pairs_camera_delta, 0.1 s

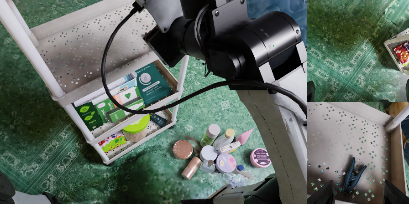R 14 -145 449, -39 -37 85, 70 -72 1, 52. L -442 -23 537, -1 4 100, 100 -6 1, 98. Camera 945, 0 -49 -87

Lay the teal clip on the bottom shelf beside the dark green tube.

R: position x=-4 y=-16 z=+1 rotation rx=-6.5 ry=-10.3 rz=+14.9 grip=+1 | L: position x=+0 y=+0 z=+0
